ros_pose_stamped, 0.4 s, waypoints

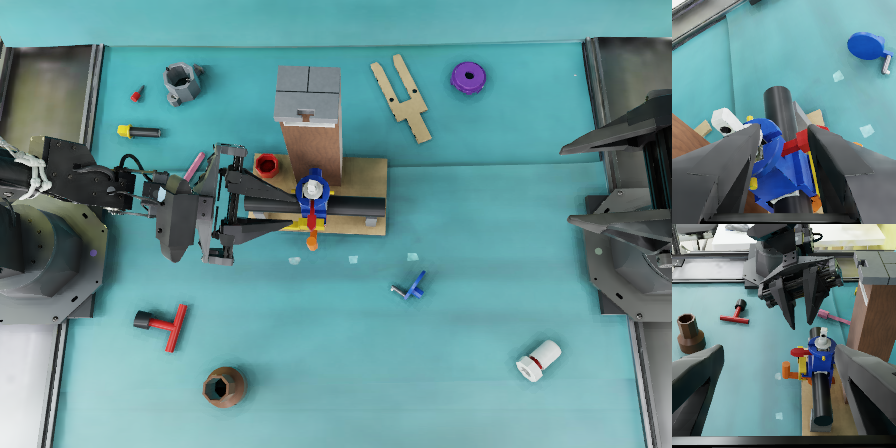R -2 -213 347, 2 98 -18, 100 -2 0, 60. L 36 76 147, -5 -96 -28, -88 18 -45, 25. Camera -158 -3 784, 26 2 -96, 0 -100 -2
right_pose: {position: {x: -0.0022, y: -0.2133, z: 0.3473}, orientation: {x: -0.547, y: -0.537, z: -0.457, w: 0.451}}
right_gripper: {position: 0.0597}
left_pose: {position: {x: 0.0355, y: 0.0759, z: 0.1470}, orientation: {x: 0.394, y: -0.696, z: 0.506, w: 0.324}}
left_gripper: {position: 0.0254}

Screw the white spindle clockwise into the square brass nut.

right_pose: {position: {x: -0.0021, y: -0.2132, z: 0.3470}, orientation: {x: -0.547, y: -0.537, z: -0.457, w: 0.450}}
right_gripper: {position: 0.0603}
left_pose: {position: {x: 0.0192, y: 0.0631, z: 0.1635}, orientation: {x: 0.317, y: -0.831, z: 0.436, w: 0.138}}
left_gripper: {position: 0.0258}
